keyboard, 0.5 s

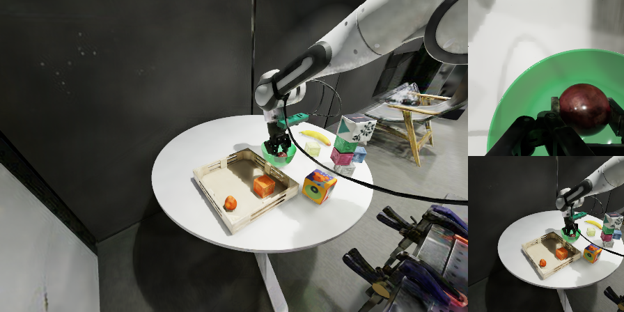R 190 433 603, 18 94 -30, -84 -1 -54, 50. Camera 476, -2 57 82, 100 4 0

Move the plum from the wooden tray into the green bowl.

> x40
